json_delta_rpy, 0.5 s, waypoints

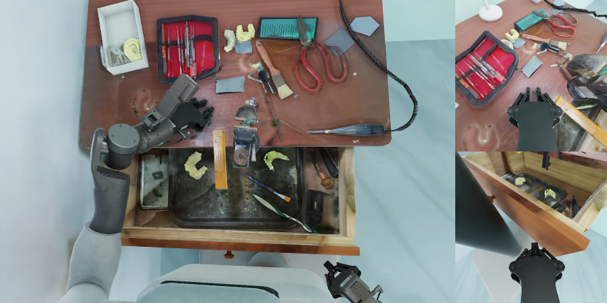R 52 -163 -97, 58 57 -58, 70 -71 0, 0. L 424 119 15, 49 -51 -70, -72 -69 0, 18. Camera 166 -68 952, 16 14 -98, 1 -99 -14

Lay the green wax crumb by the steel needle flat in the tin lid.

{"right": {"position": {"x": -0.1, "y": -0.1, "z": 0.1}}, "left": {"position": {"x": -1.1, "y": -0.3, "z": -3.5}, "rotation": {"roll": 0.2, "pitch": 0.0, "yaw": 0.0}, "grip": 0.06}}
